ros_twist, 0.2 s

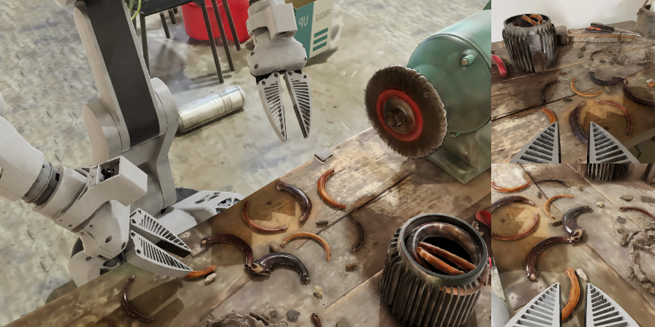R 578 -247 39, 33 58 -74, 87 -50 0, 27. L 495 39 96, 76 -31 -58, -37 -93 0, 32. Base. Camera 1090 -496 770, -59 43 -69, 59 81 0

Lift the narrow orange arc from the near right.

right_twist: {linear: {x: 0.007, y: 0.012, z: -0.002}, angular: {x: 0.02, y: 0.00, z: 0.00}}
right_gripper: {position: 0.027}
left_twist: {linear: {x: 0.000, y: 0.000, z: 0.000}, angular: {x: 0.00, y: 0.00, z: 0.00}}
left_gripper: {position: 0.034}
cmd_vel: {linear: {x: 0.000, y: 0.000}, angular: {z: 0.00}}
